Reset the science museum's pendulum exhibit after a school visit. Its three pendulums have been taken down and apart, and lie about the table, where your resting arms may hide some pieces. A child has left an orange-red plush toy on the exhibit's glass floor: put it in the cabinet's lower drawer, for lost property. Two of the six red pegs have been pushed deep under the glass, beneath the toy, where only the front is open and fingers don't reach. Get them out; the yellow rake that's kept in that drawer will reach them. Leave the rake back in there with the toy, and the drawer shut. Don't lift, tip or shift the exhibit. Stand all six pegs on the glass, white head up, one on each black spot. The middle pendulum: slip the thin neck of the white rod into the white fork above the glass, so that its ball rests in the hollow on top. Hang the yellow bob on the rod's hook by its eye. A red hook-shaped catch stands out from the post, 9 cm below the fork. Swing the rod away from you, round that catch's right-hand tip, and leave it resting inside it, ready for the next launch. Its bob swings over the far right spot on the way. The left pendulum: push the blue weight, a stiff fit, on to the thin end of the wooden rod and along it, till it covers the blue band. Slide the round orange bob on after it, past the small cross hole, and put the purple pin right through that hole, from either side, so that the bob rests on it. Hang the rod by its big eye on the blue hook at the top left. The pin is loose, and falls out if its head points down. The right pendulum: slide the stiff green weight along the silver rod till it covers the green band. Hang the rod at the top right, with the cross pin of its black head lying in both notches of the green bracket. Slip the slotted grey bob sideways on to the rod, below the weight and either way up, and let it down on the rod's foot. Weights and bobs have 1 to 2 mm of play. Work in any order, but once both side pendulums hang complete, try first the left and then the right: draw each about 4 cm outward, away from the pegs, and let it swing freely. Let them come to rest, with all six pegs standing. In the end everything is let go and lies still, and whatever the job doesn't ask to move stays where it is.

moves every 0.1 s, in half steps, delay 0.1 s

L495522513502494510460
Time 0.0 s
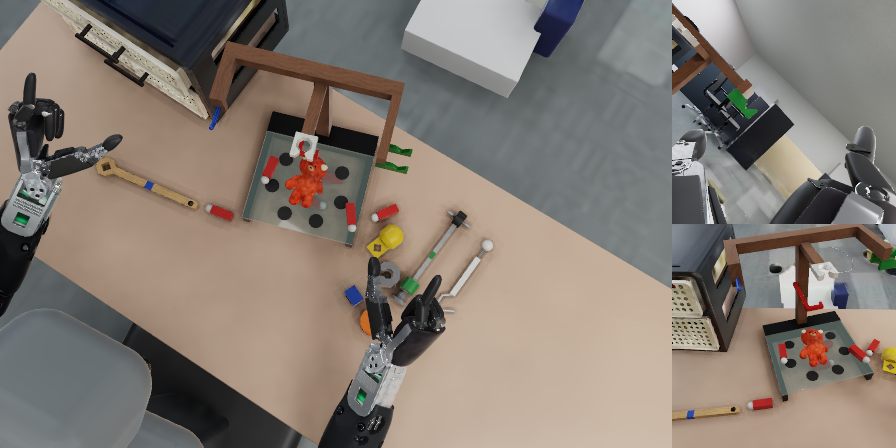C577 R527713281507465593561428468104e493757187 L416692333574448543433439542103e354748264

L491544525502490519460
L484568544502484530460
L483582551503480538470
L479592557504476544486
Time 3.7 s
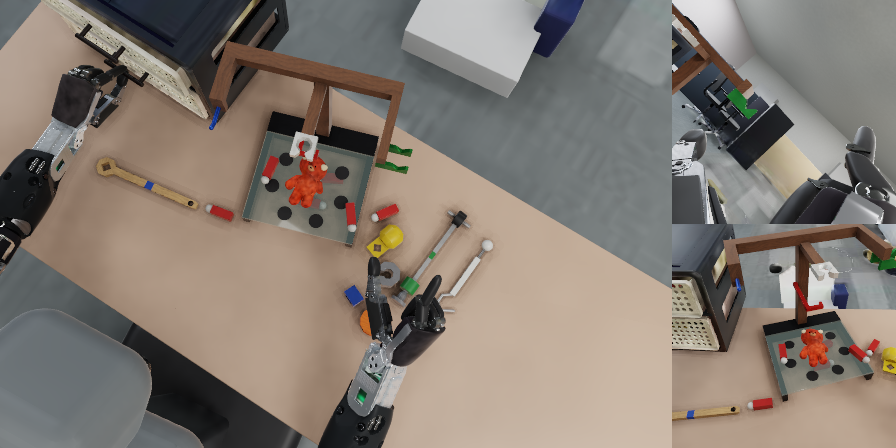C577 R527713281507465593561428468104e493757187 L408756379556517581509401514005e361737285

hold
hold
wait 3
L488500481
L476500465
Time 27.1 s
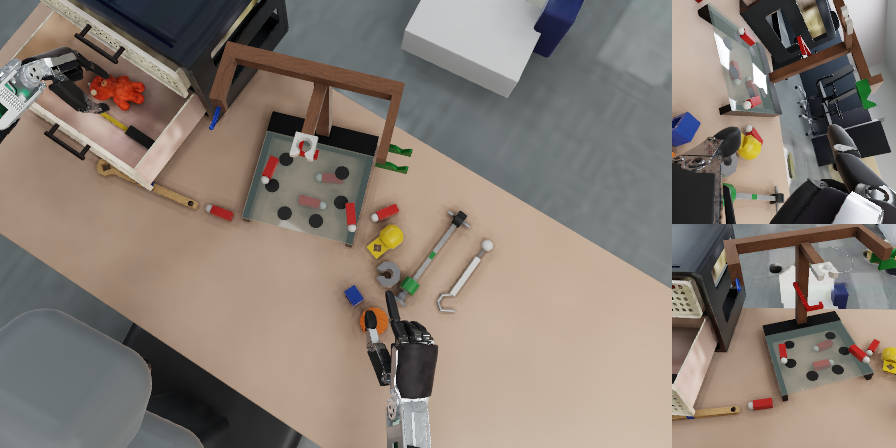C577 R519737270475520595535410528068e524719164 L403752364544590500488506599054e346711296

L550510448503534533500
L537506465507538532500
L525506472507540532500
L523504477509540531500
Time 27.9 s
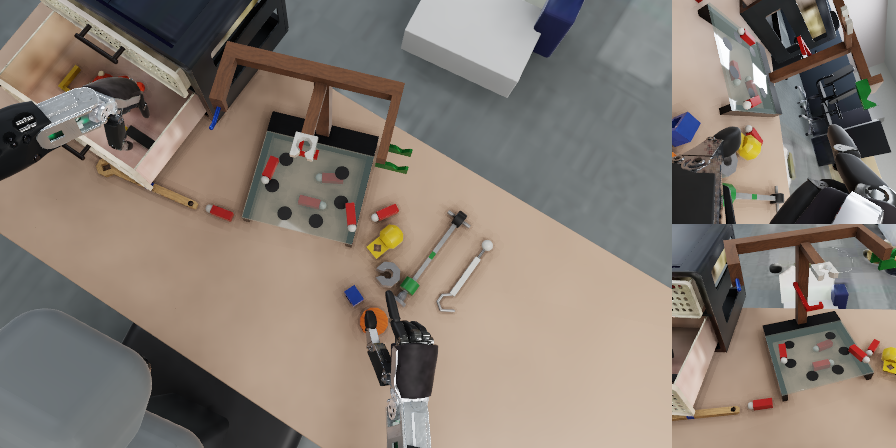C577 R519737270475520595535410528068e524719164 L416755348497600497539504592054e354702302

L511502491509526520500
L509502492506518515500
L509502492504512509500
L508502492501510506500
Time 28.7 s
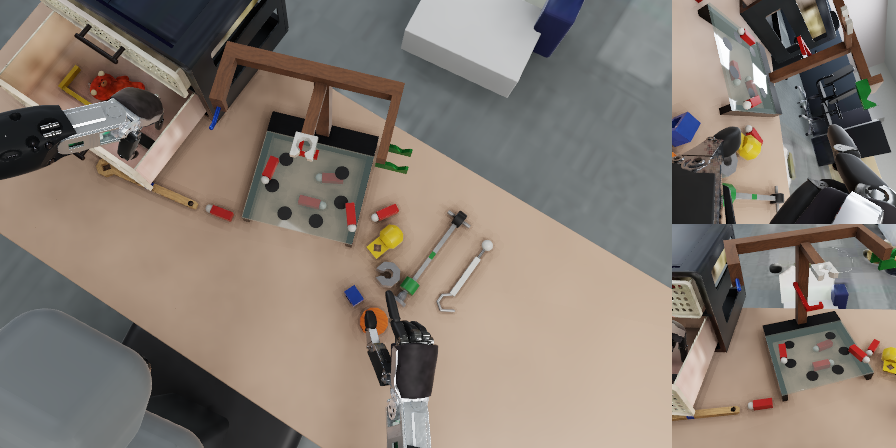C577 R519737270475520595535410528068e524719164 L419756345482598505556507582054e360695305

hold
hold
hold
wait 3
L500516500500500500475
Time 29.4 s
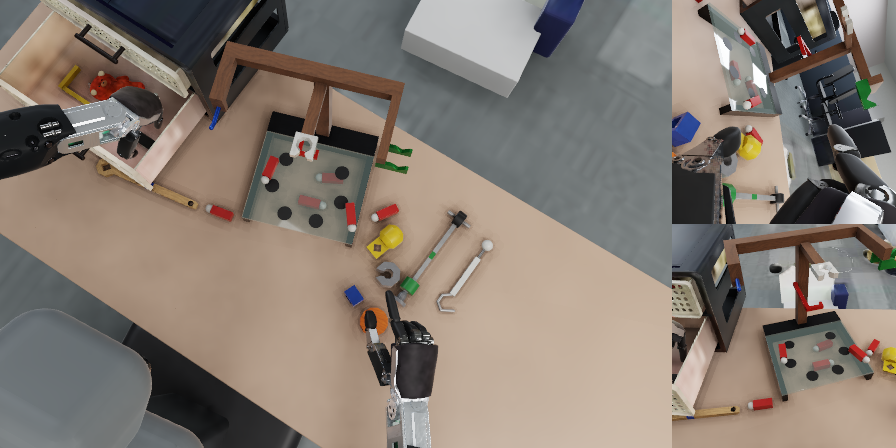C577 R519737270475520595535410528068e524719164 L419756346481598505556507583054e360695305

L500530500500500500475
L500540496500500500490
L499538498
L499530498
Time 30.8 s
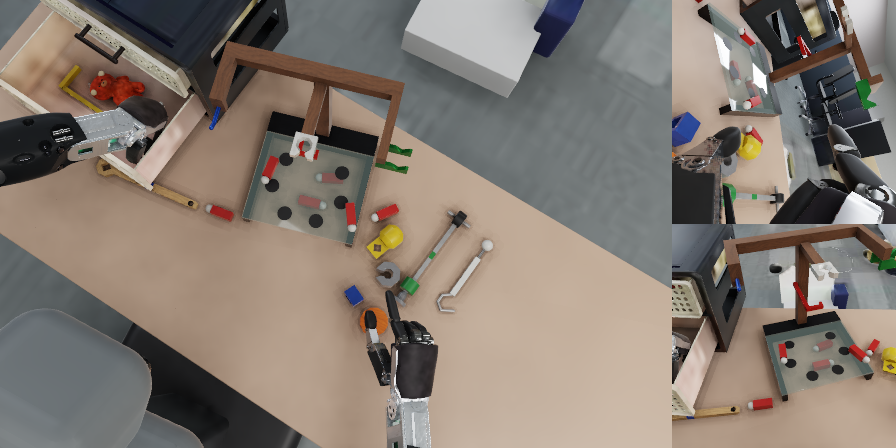C577 R519737270475520595535410528068e524719164 L419765346482598505556506583018e362698306

L500500500500500500487
L500500500500500500487
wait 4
L499484498503500497490
L499466498507500495490
L498436501514500492490
L499414498519500488490
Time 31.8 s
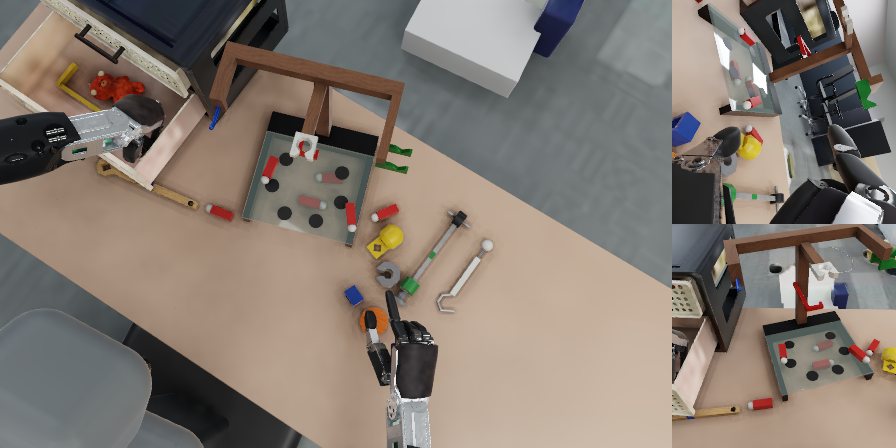C577 R519737270475520595535410528068e524719164 L419760346484598509556502583019e359695305

L498394494523502483490
L498386490527504482490
L503404455522520486490
L510426422515534494490
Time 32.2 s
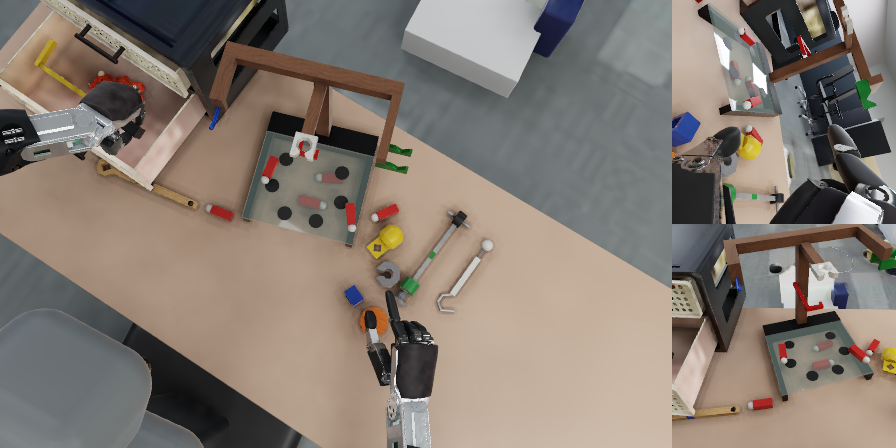C577 R519737270475520595535410528068e524719164 L418740343496597525558482580019e349686302

L513456399504544500490
L513476388498550505490
L513490383497552508490
L514492385498552510490
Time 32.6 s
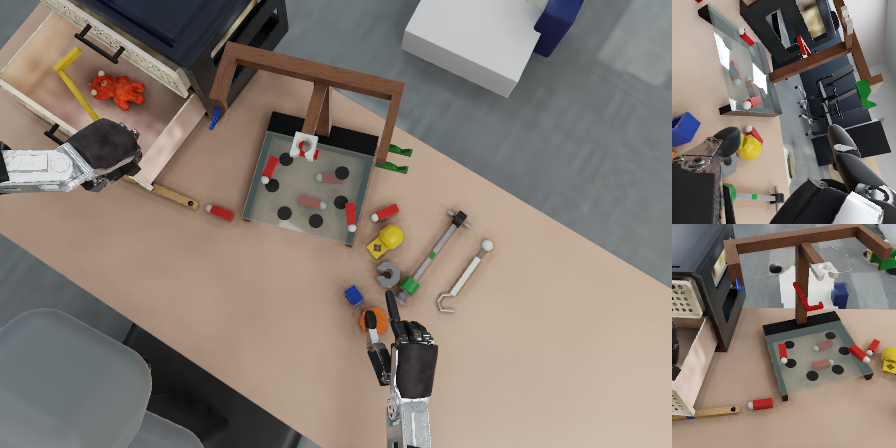C577 R519737270475520595535410528068e524719164 L421731322504596527580480556019e343679298

L517500386498552510490
L521506387498552510490
L525520385498550510490
L528530388498550510490
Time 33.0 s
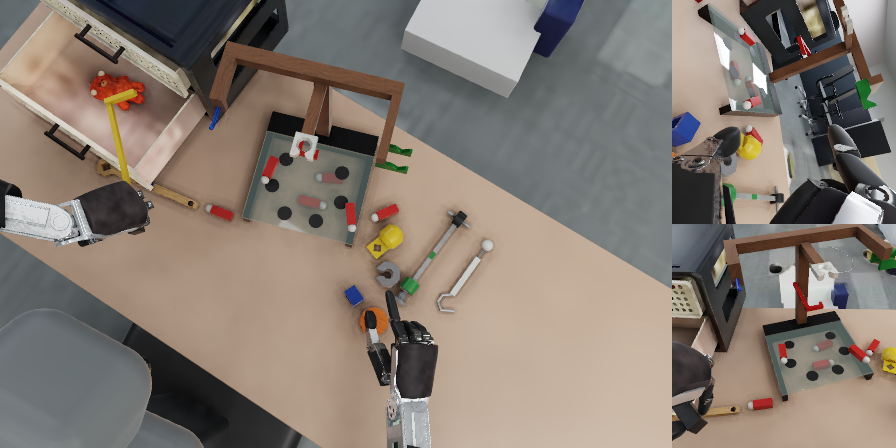C577 R519737270475520595535410528068e524719164 L425732299507597524597488523019e346678299

L531542393498548512490
L533548399499548513490e598510532
L534556403499546513490e616510527
L537560408501544513490
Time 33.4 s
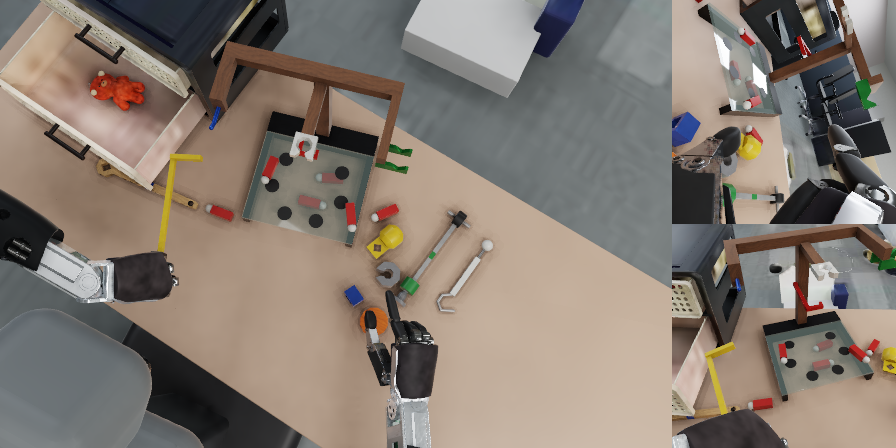C577 R519737270475520595535410528068e524719164 L432742277506598520599497488019e363682305

L538566416501542513490
L538566421500540511490
L539566449499528509490
L538566477501516506490e576524485
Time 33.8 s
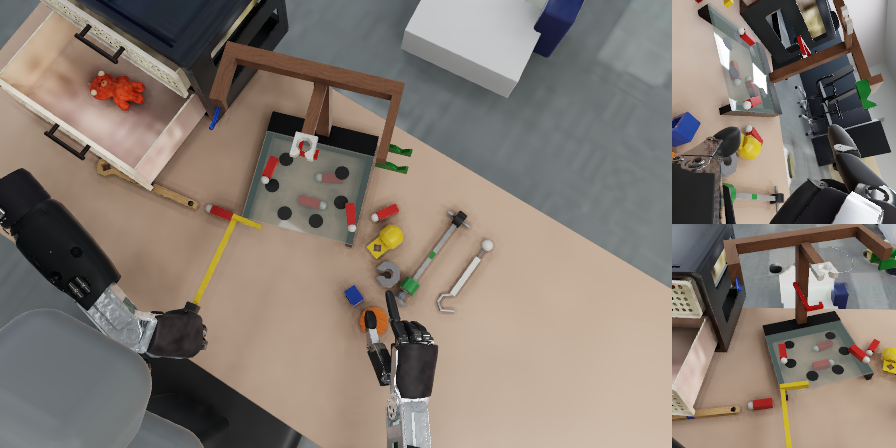C577 R519737270475520595535410528069e524719164 L440755260503598519591505460019e386689307

L530554500501506502490e549514488
L524540509
L515526511
L509518505
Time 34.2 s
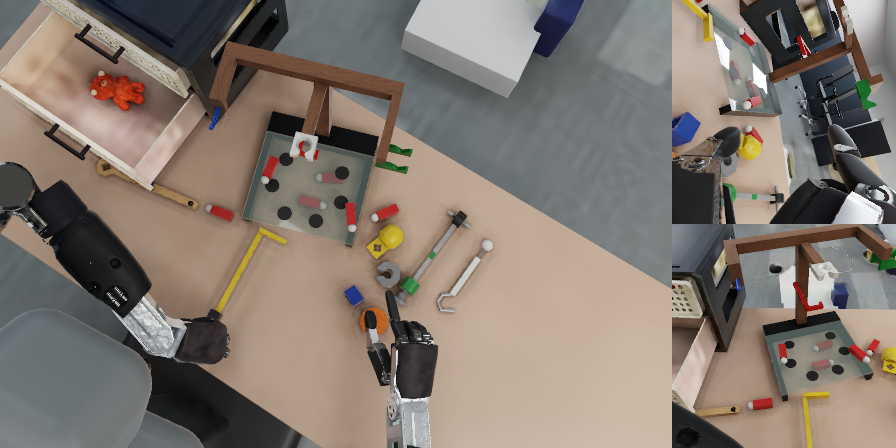C577 R519737270475520595535410528069e524719164 L446765260503598519589506455019e396693304

L503508503
hold
hold
hold
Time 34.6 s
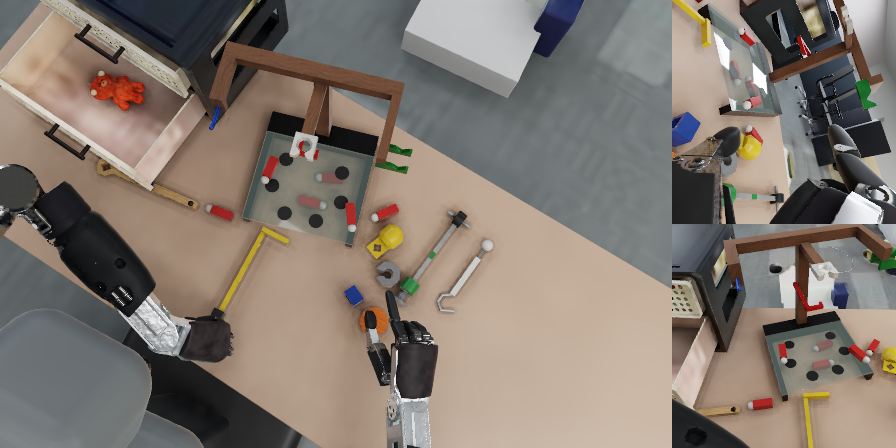C577 R519737270475520595535410528069e524719164 L447767260503598519589506455019e396694304

L500514504501500502490
L499528509502498504490
L506522530
L513508551
L517500565
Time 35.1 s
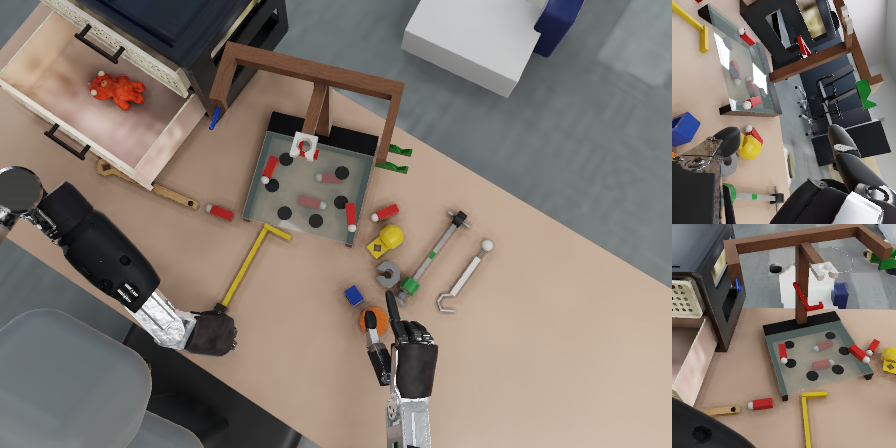C577 R519737270475520595535410528069e524719164 L448771264501598519589508455019e396695304

L517500565
L517500565
L517500565
L518500566
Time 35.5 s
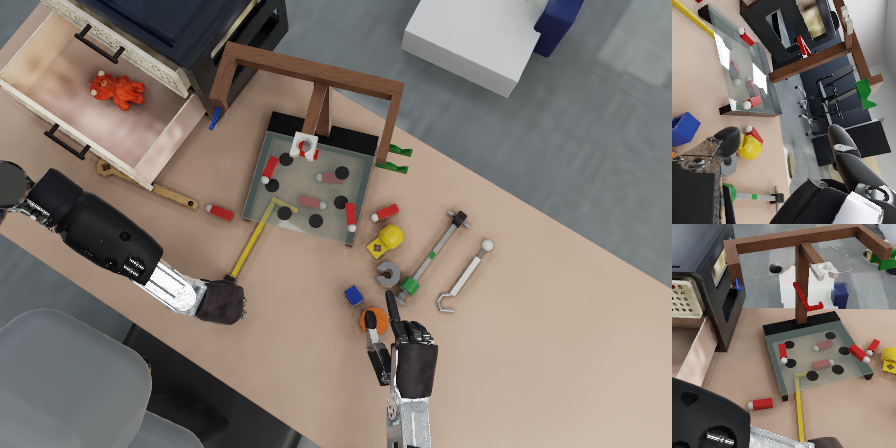C577 R519737270475520595535410528069e524719164 L451771277501598519589508455019e393693305

L515500565
L519498549503514501490
L525498533503530501490
L515500500502530499490
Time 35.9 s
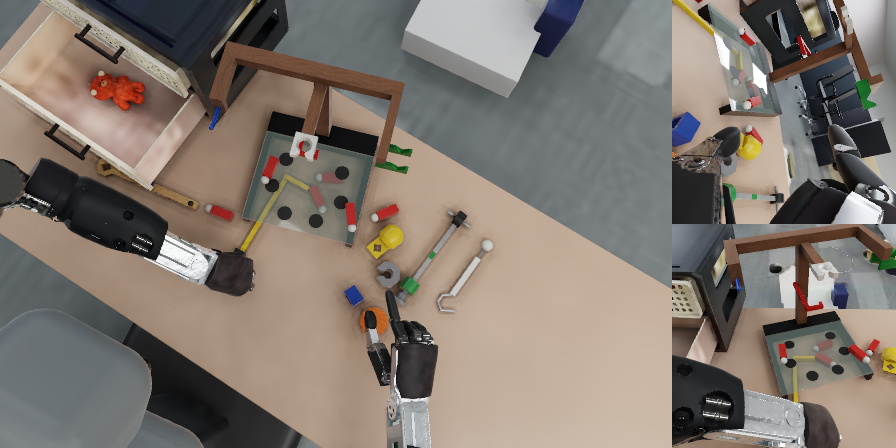C577 R519737270475520595535410528069e524719164 L455771288502598519585508448019e392692305

L499500478502522499490
L485500454500514500490
L476500443498506501490e490510502
L470500441e488512503
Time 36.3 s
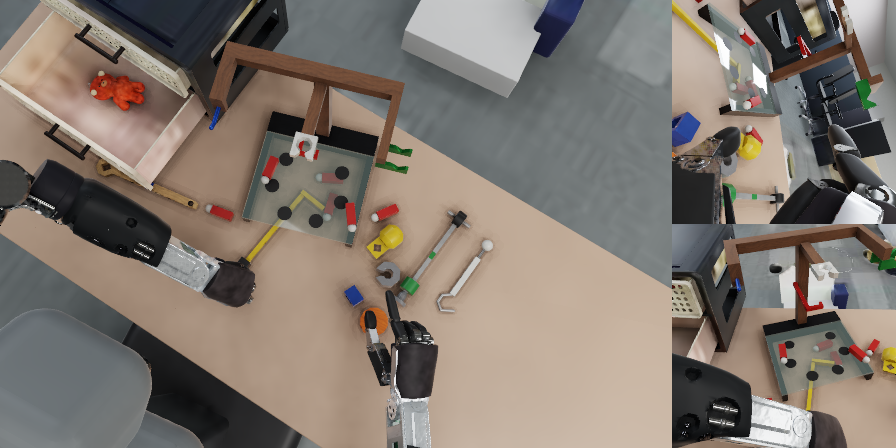C577 R519737270475520595535410528069e524719164 L455771283505598520578508438019e394691305

L471500443498504501490
L470500441
L470500441500504500490
L472500440
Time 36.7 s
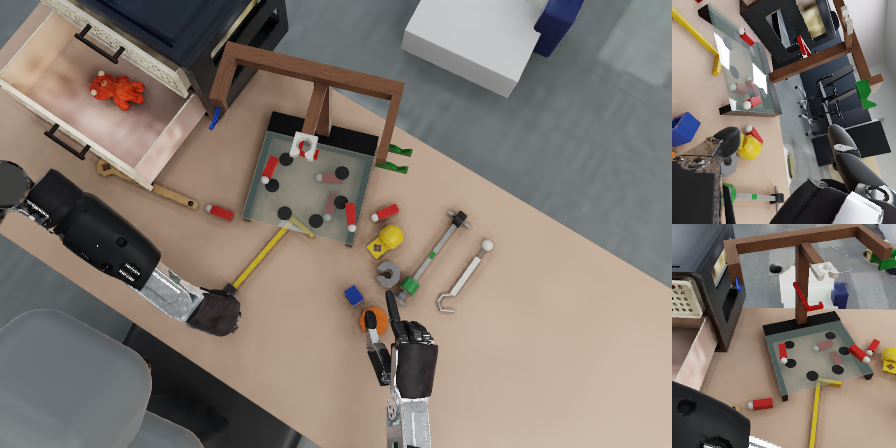C577 R519737270475520595535410528069e524719164 L449771271506598520576508436019e394693305

L472500440500504500490
L475500446500506500490
L478500453
L483500466
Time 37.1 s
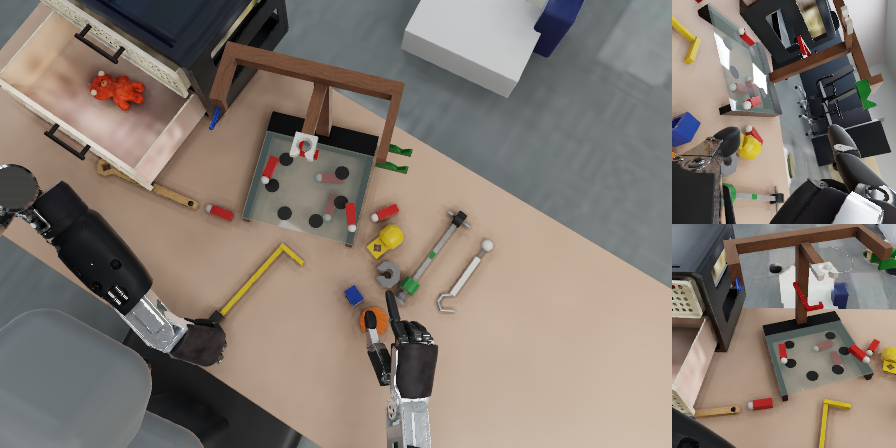C577 R519737270475520595535410528069e524719164 L444771260507598520575508434019e395694304

L486500471
L491500484
L497500493
hold
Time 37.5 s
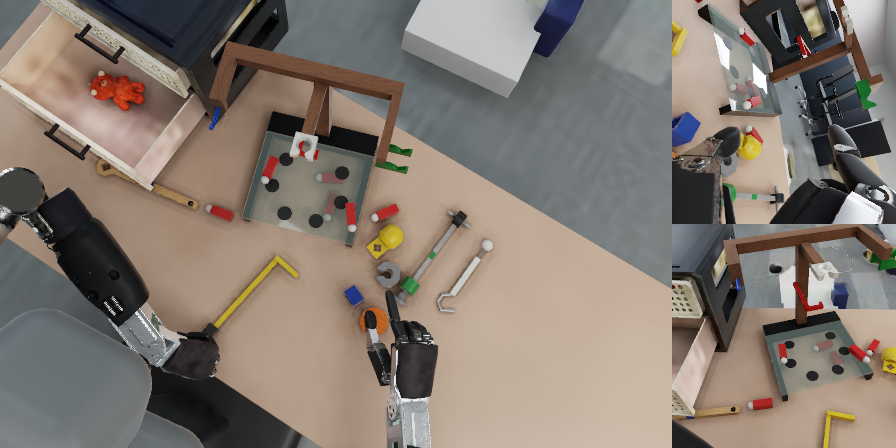C577 R519737270475520595535410528069e524719164 L442771256507598519574508434019e396695304

hold
L506500515498498501490
L513500531498494501490
L525498553500490500490
L530498559500488500490
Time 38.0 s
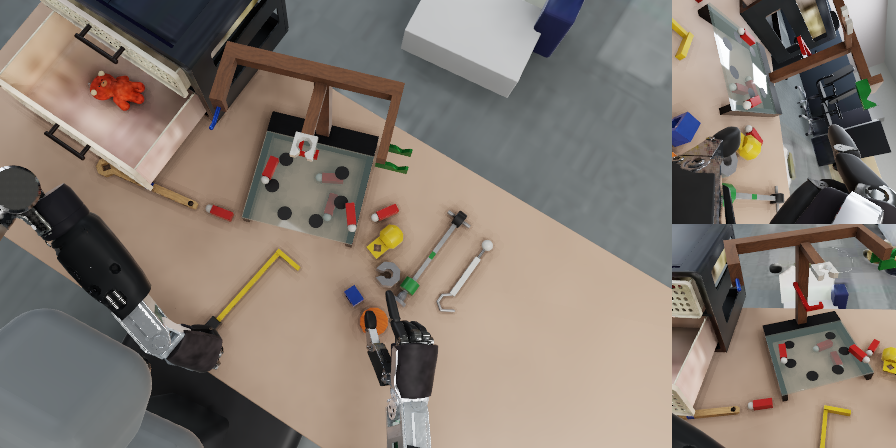C577 R519737270475520595535410528069e524719164 L444771260505598519576508435019e395695304

L530498561502488499490
L530498559502492499490
L529498557500492500490
L527498558500492500490
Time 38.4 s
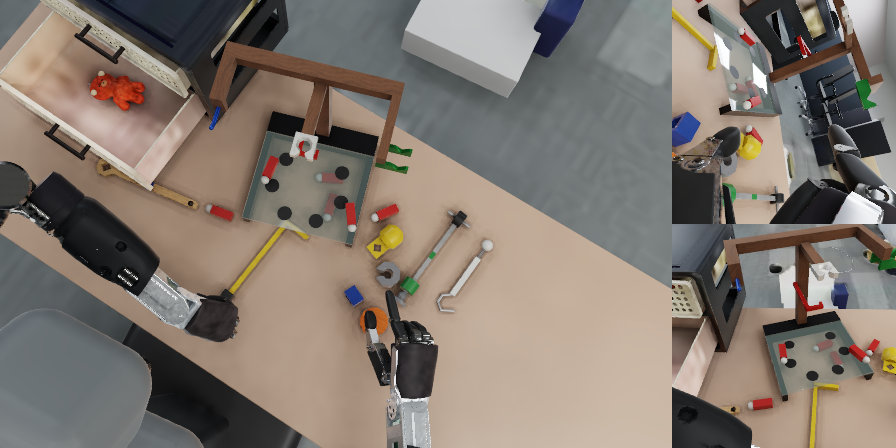C577 R519737270475520595535410528069e524719164 L449771271504598519580508440019e393694305

L527498558502492499490
L530498559502492499490
L529498557499492498490
L528498555499492498490e500510500
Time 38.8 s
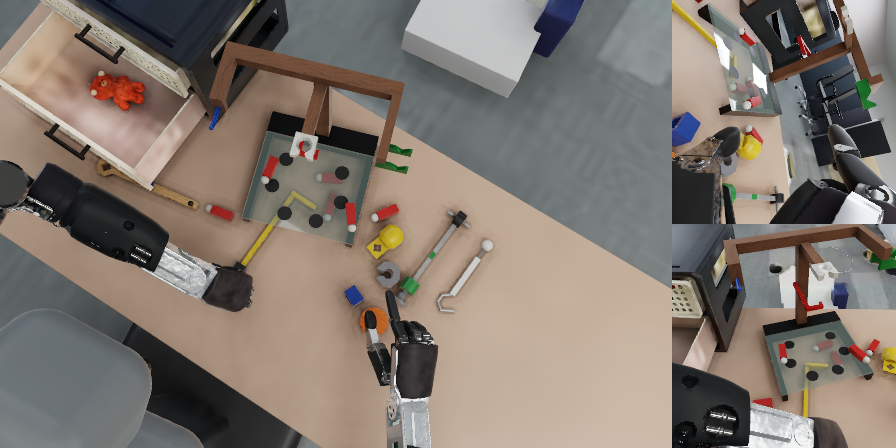C577 R519737270475520595535410528069e524719164 L455771283503598519583508444019e393693305

L530500546502500499490
L531502537500506500490
L524498505500516500490
L514498483502524499490
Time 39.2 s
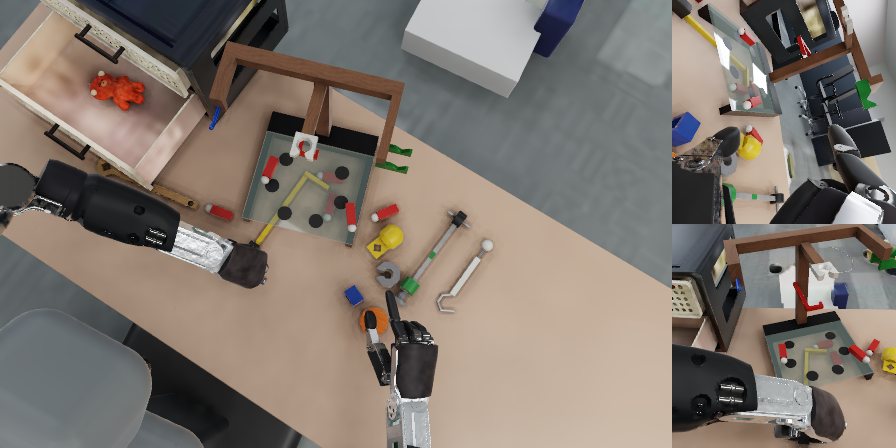C577 R519737270475520595535410528069e524719164 L461771291504598519581508443019e395695305

L495498459500520500490
L480500448500512500490
L472500445500510500490
L471498447500508500490
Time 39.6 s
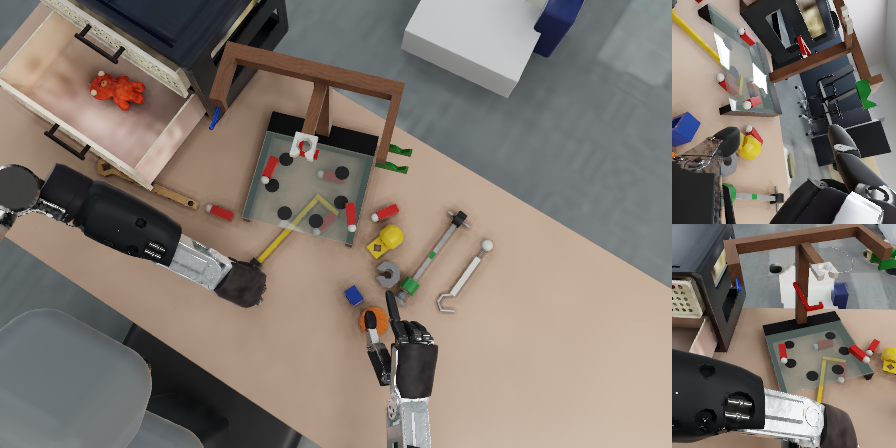C577 R519737270475520595535410528069e524719164 L459771283506598519574508433019e396694304

L470500445500508500490
L467500444500510500490
L465500443498510501490
L464500446498508501490e492514501
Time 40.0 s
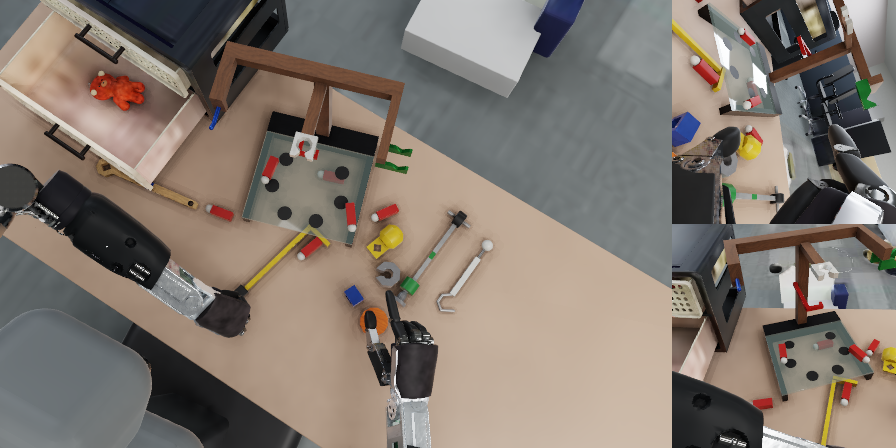C577 R519737270475520595535410528069e524719164 L453770271508598518569508428019e396694304

L469500452500508500490e492516501
L476498458500506500490
L483498470
L486500478498504501490
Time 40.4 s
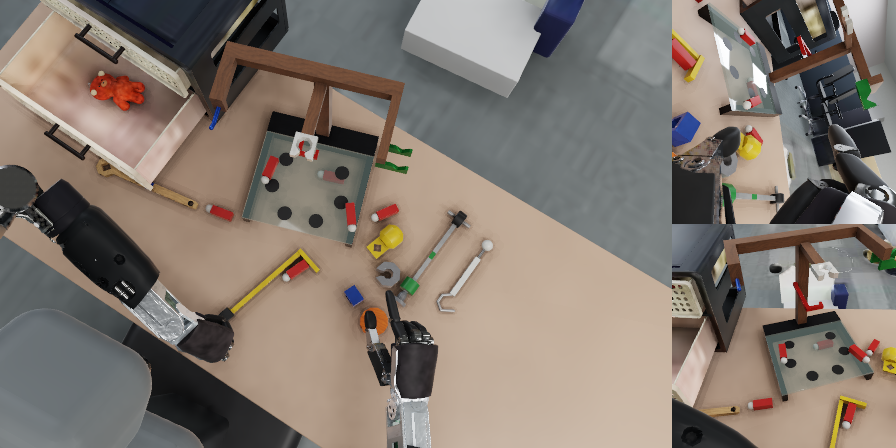C577 R519737270475520595535410528069e524719164 L448770262508598518566508425019e395696304

L493502490
L498500494
hold
hold
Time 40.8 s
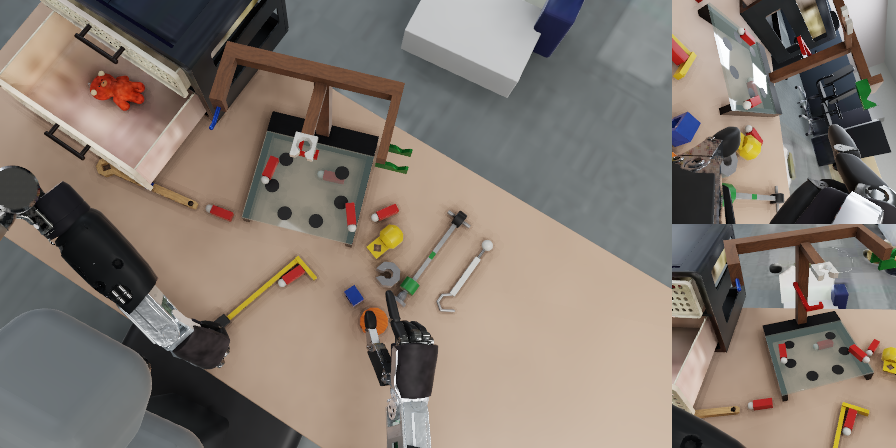C577 R519737270475520595535410528069e524719164 L446770260508598518565508424019e394696304

L503500516500498500490
L503500533499496498490
L500500530499480498490
L494500516500466500490
L493500505500462500490
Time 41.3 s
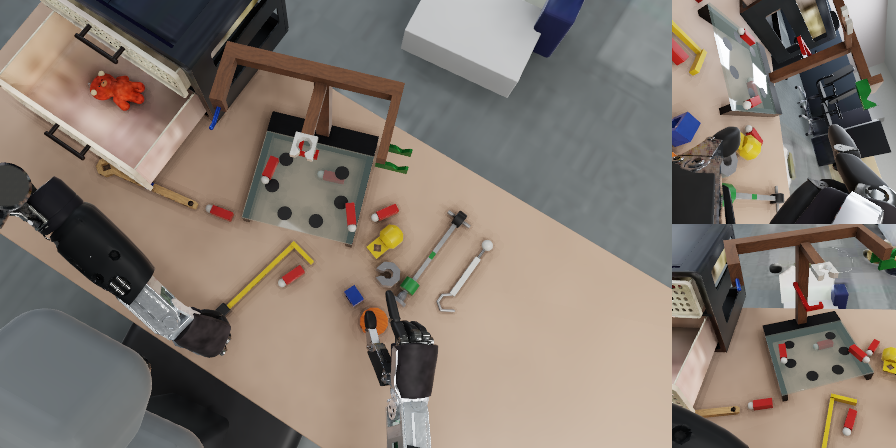C577 R519737270475520595535410528069e524719164 L446771265507598518572507431019e392696305

L497498503500462500490
L511498526498474501490
L524500551498488501490
L532500565502490499490
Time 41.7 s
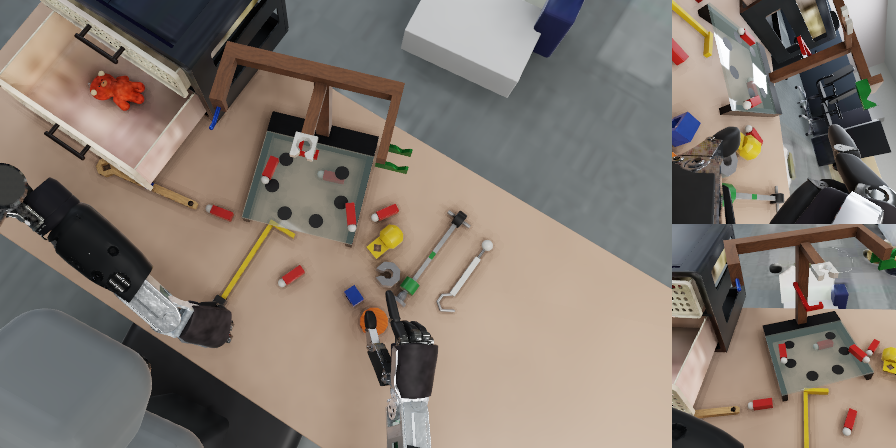C577 R519737270475520595535410528069e524719164 L447771268503598518585507448019e390698305

L531498563502490499490
L531498563502490499490
L532498565502490499490
L533498562500490500490
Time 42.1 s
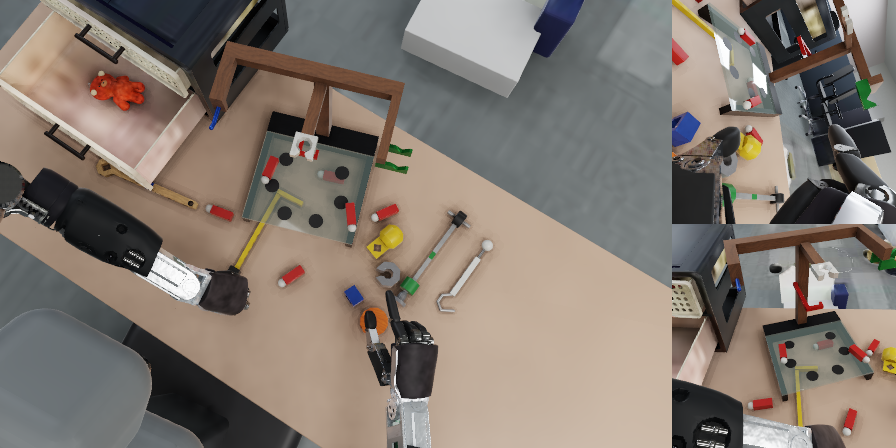C577 R519737270475520595535410528069e524719164 L453771281502598519588508454019e390698305

L532498560500490500490
L532498560501492497490
L532498560501492497490
L526498550500504500490
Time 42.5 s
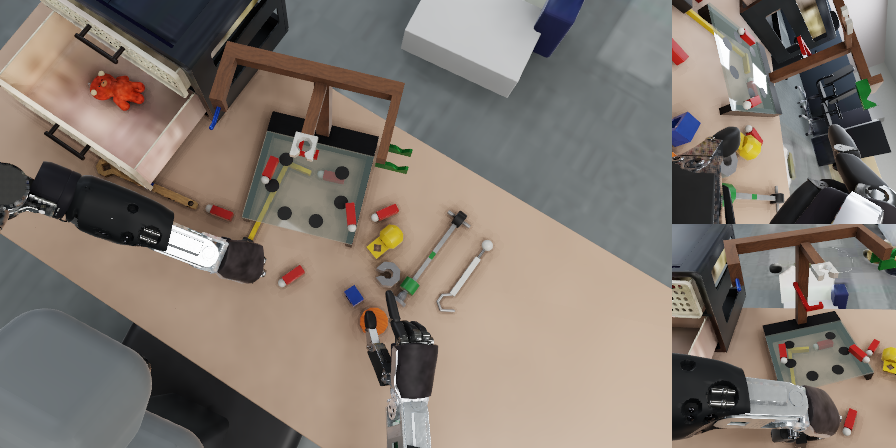C577 R519737270475520595535410528069e524719164 L460771294501598519591507459019e392698305

L520498542500516500490
L512500534502530499490
L508500529502542499490
L494498501500530500490
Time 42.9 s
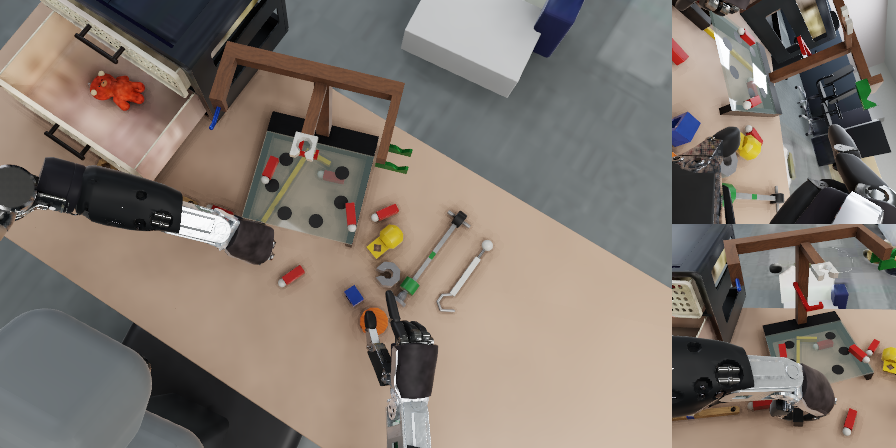C577 R519737270475520595535410528069e524719164 L463771301504598519583507444019e394697304

L478498475501516502490
L470500454500508500490
L466498447e470506506
L465500443e470508506
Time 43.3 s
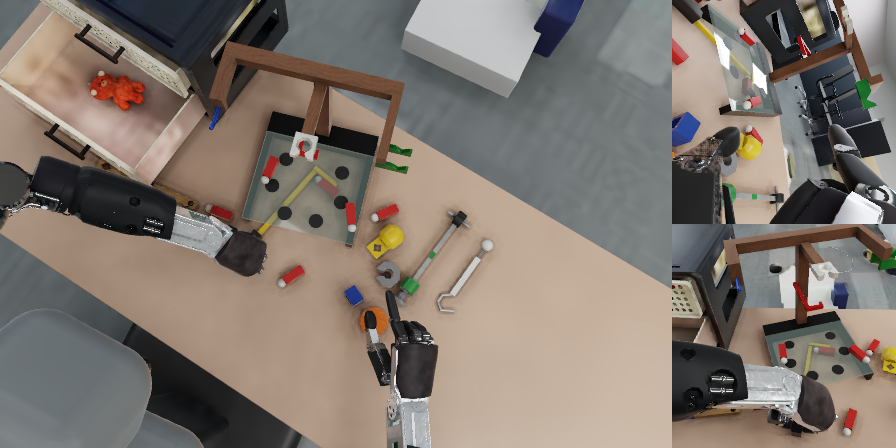C577 R519737270475520595535410528069e524719164 L459770295506598519576507435019e392696305

L467500442498502501490
L465498443
L463500444
L458500448500502500490
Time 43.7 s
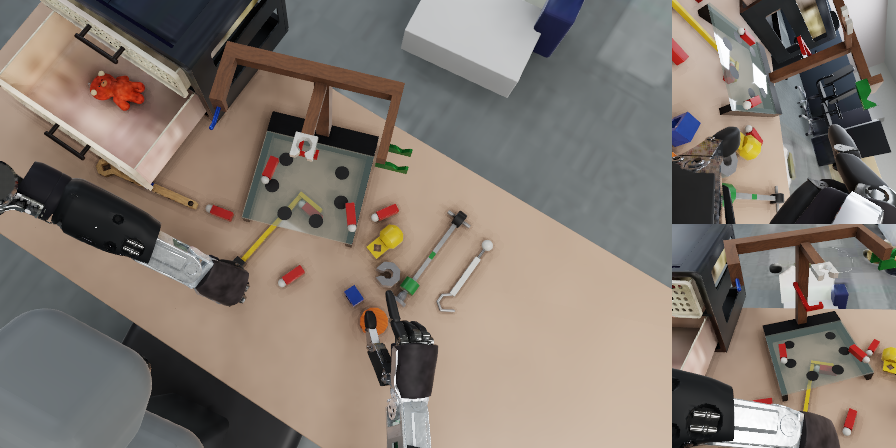C577 R519737270475520595535410528069e524719164 L452770283506598518575507435019e387697306

L454500452
L447500457500504500490
L445500458
L444500461
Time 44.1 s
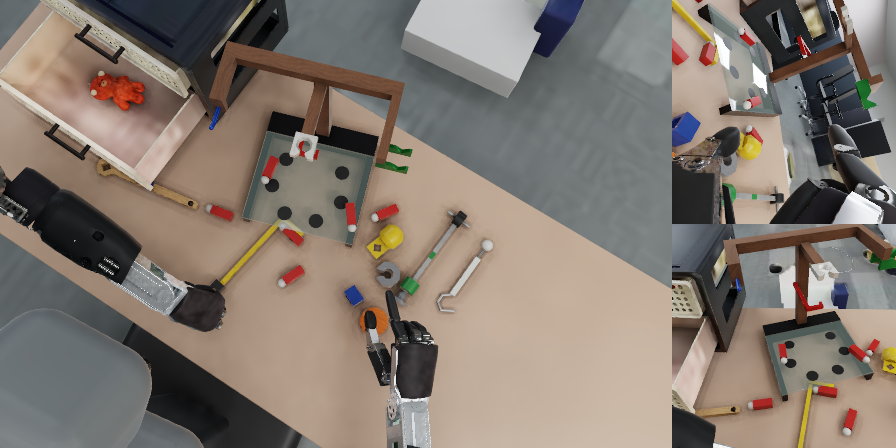C577 R519737270475520595535410528069e524719164 L442770274507598518574507433019e383697307

L446500460498502501490
L450500465e472510501
L456500469501502502490e476510499
L469500478
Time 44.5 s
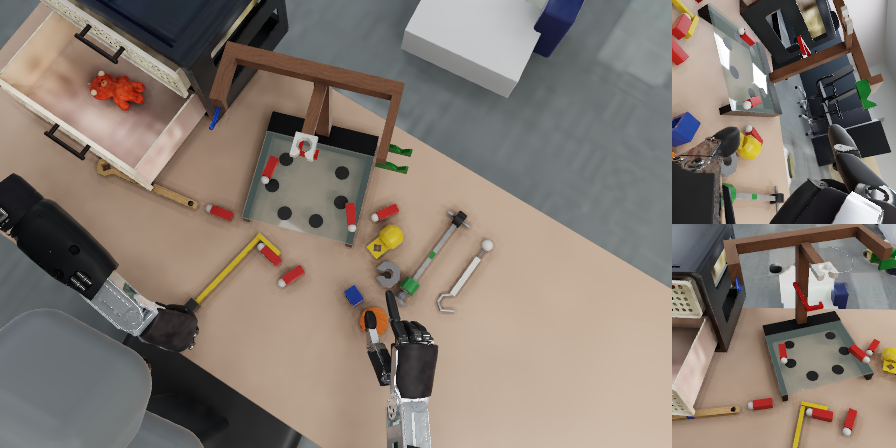C577 R519737270475520595535410528069e524719164 L432770266507598518573507432019e378697307

L480500484
L491500493
L495500498
hold
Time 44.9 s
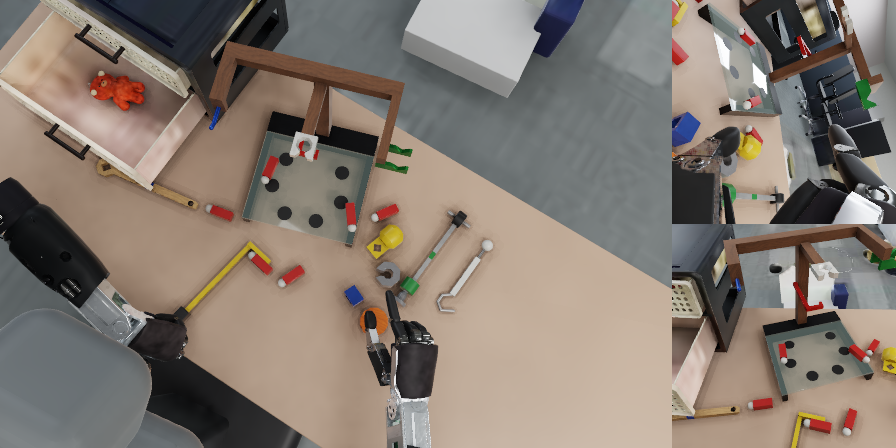C577 R519737270475520595535410528069e524719164 L429770263507598518573508432019e376698307

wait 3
L499488509
L502474514
L503442518501496497490
L501418517501490497490
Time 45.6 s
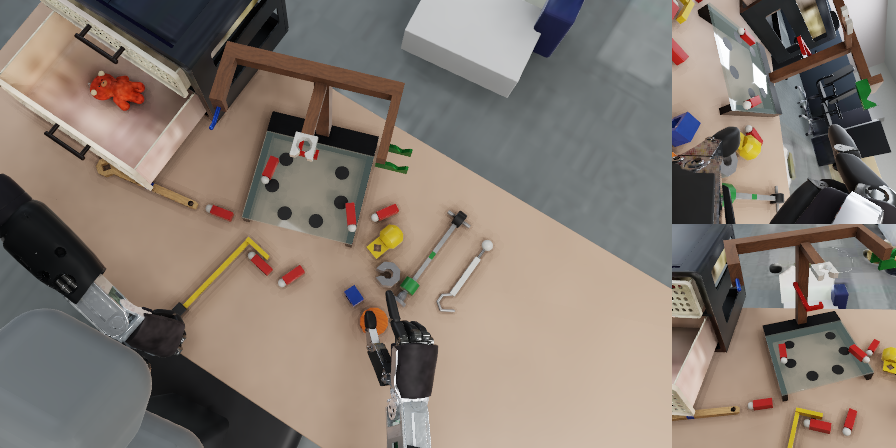C577 R519737270475520595535410528069e524719164 L428766265506598518573508432019e373695307

L498406542501472493490
L494406563502456488490
L491408576503448488490
L491408576503446488490
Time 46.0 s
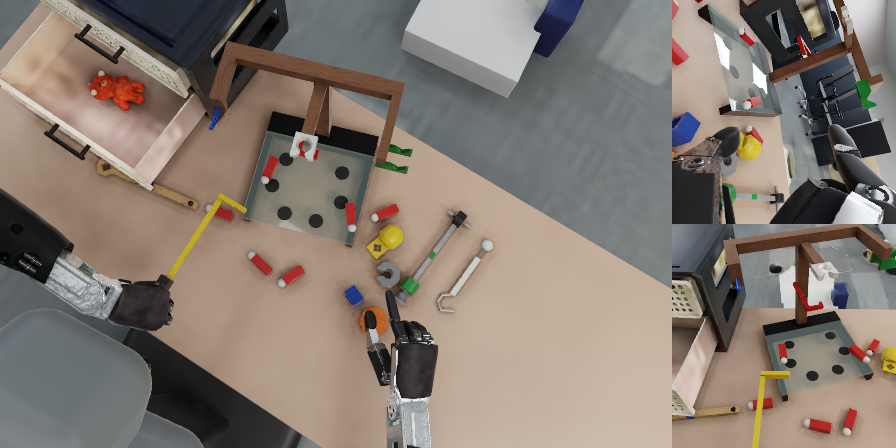C577 R519737270475520595535410528069e524719164 L427748275506598520588504452019e361683305

L492412582503446488490e435442469
L491416585503446488490e445448467
L491424595503446488490
L491434600503446488490
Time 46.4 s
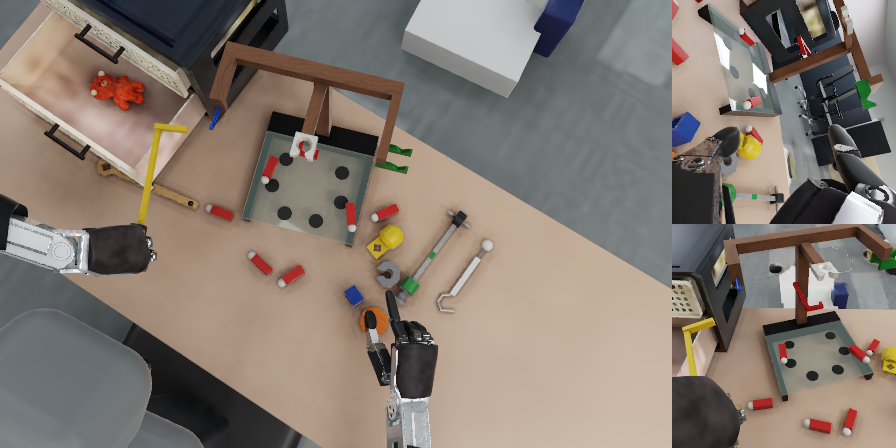C577 R519737270475520595535410528069e524719164 L424730291505597524600497491019e347674299

L489450607503444488490
L489462611503446488490
L486486610502446488490
L485502607502444488490
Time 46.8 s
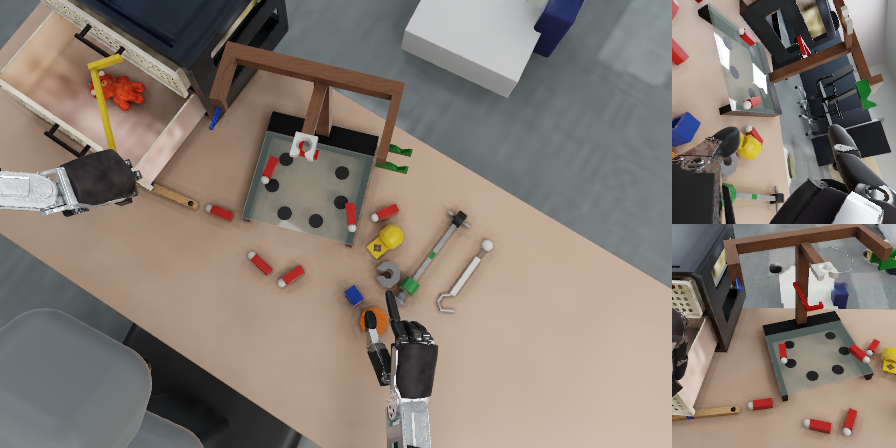C577 R519737270475520595535410528069e524719164 L422721313504596527594488530019e342672296

L486522600502444488490
L489536596501446487490
L488554590498448490490
L489564587497450493490
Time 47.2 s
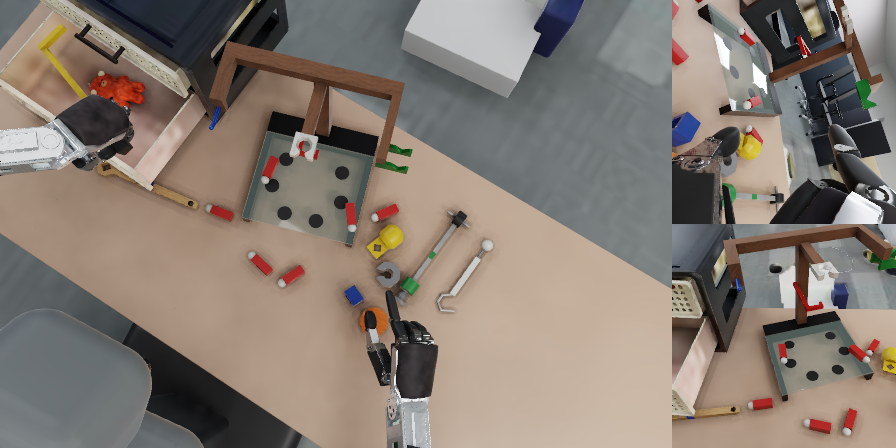C577 R519737270475520595535410528069e524719164 L419727334500596529573480565019e344676298

L494580563489464500490
L497590543483476507490
L501594522481488512490
L501594508478496516490
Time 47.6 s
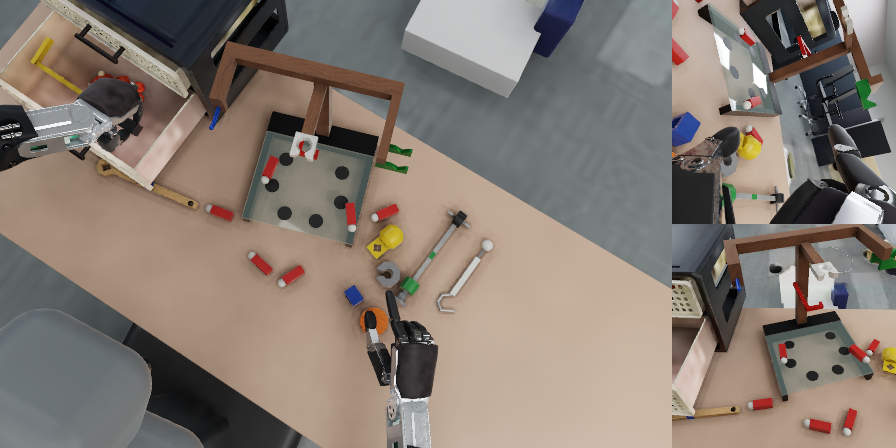C577 R519737270475520595535410528069e524719164 L418743346492598521556487582019e352685303

L503584503480500513490
L502572504482500510490
L501554502488498507490
L501540502492498506490
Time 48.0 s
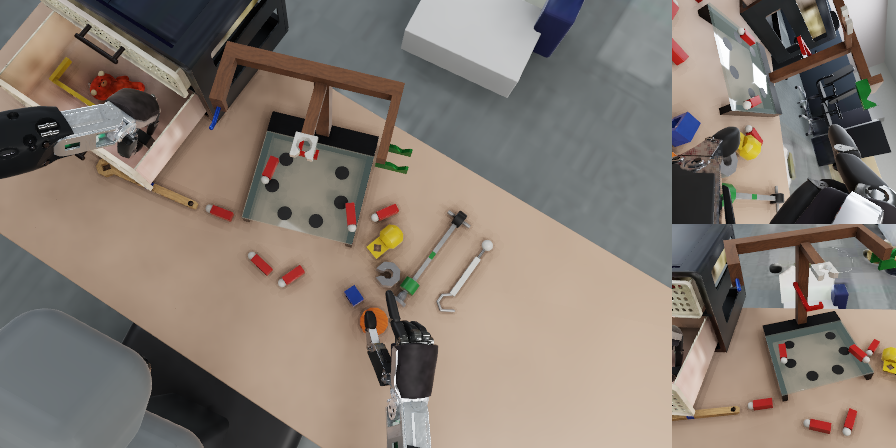C577 R519737270475520595535410528069e524719164 L418759347484598508556503583019e360693306

L503526501
L502520499496500502490
L500510500
L500504500
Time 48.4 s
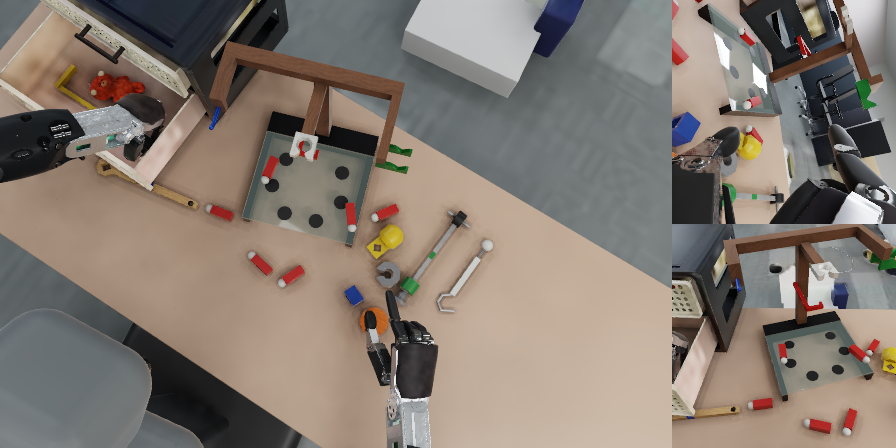C577 R519737270475520595535410528069e524719164 L418765347481598504555507583019e363696306

hold
Le505492502
L501500502500500500518
L501496502501500502518
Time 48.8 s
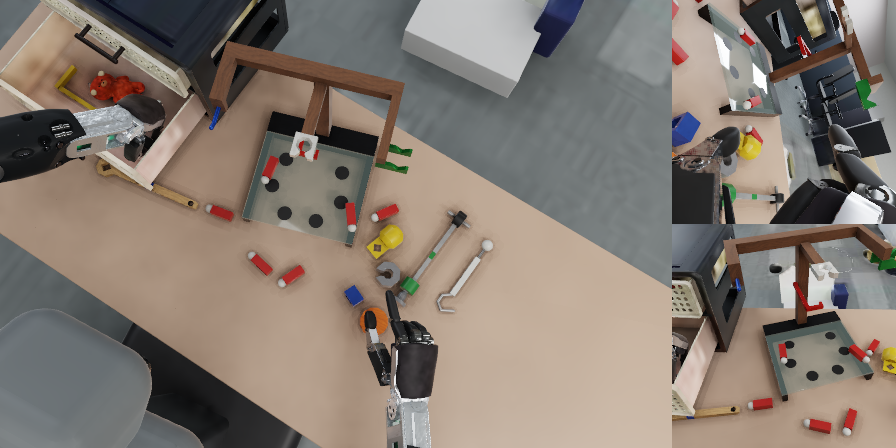C577 R519737270475520595535410528069e524719164 L418765347481598504555507583019e363695306

L501496502500500500513
hold
hold
hold
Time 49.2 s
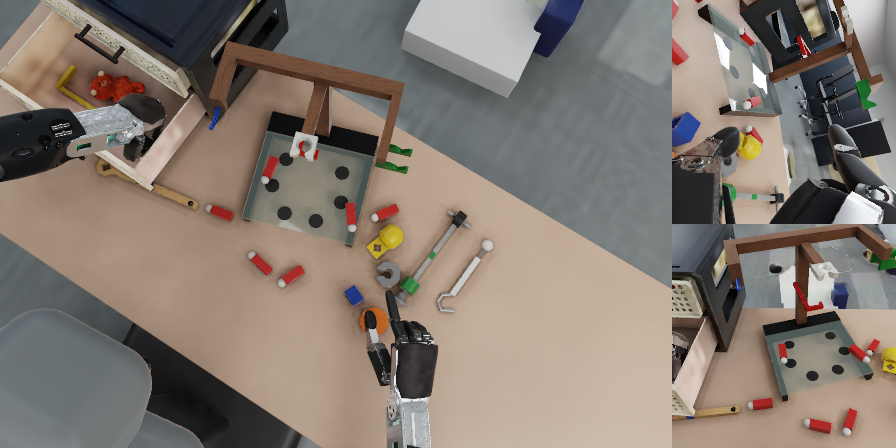C577 R519737270475520595535410528069e524719164 L418765347481598504556508583025e363695306

hold
hold
hold
hold
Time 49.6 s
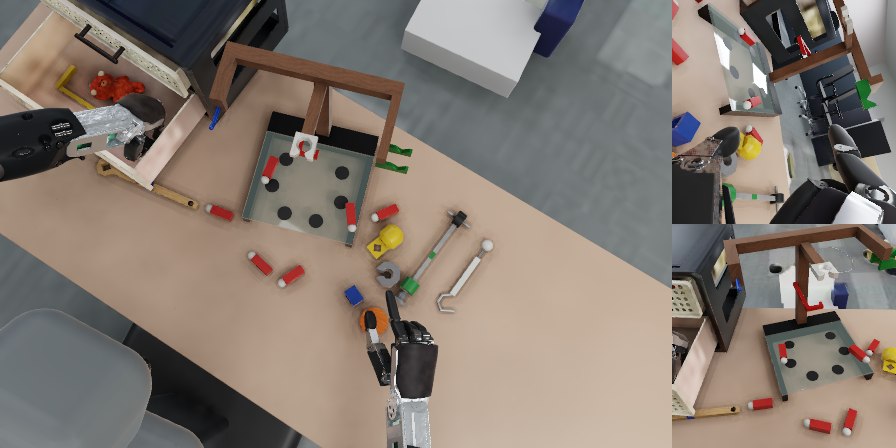C577 R519737270475520595535410528069e524719164 L418765347481598504555508583025e363694306

L500484500504500498500
L499470498507500497500
L501444497512500493500
L501426497517500488500
